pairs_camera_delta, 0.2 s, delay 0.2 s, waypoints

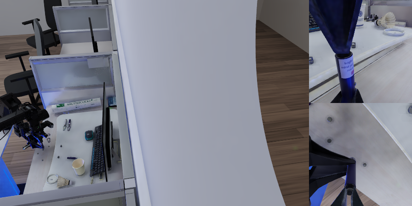R -735 241 1626, -1 81 59, 83 33 -45, 7. L -740 288 1667, 81 40 -43, -58 48 -65, 12. Camera 1305, 0 -80 -60

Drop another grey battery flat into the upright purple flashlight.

R: position x=+0 y=+0 z=+1 rotation rx=+0.0 ry=-0.1 rz=-0.1 grip=+14 | L: position x=+0 y=-1 z=+0 rotation rx=-0.2 ry=+0.2 rz=+0.0 grip=-12
